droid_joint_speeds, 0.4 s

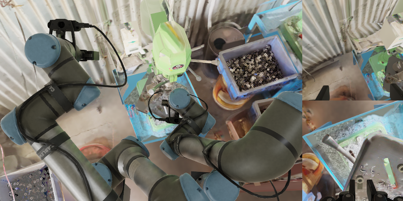R joints -39 -92 -147 -21 76 232, 374 -66 27, 26 -1 -97, 4 100 0, 20. L joints -45 -53 -110 -85 71 39, 373 281 440, 50 2 -87, 3 -100 0, 87. Camera -92 5 1226, 37 4 -93, 6 -100 -1

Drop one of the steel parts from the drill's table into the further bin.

[-0.01, -0.07, -0.01, 0.08, 0.00, -0.01, 1.00, 0.00, 0.00, 0.00, 0.00, 0.00, 0.00, 0.00]
